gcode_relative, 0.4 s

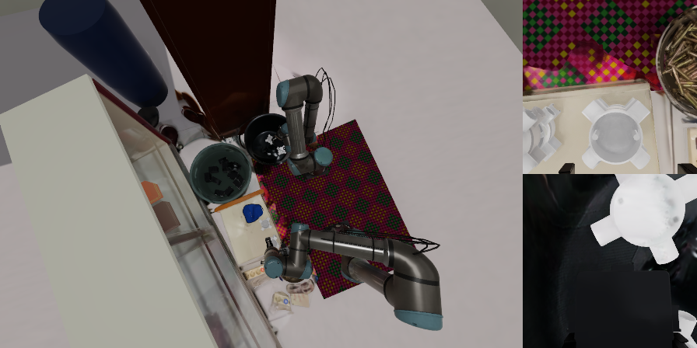R 148 -588 55, 7 -23 -97, 97 25 1, 67. L 461 160 366, -4 -6 -100, 1 100 -6, 76. Camera 450 -31 1459, -6 -21 -98, -95 30 -1

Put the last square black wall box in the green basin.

T1 G91 G1 X17.5 Y14.6 Z66.6 A0.6 B0.1 C0.1 S26.4
T2 G91 G1 X0.3 Y-0.2 Z0.2 A0.0 B0.0 C0.0 S76.3
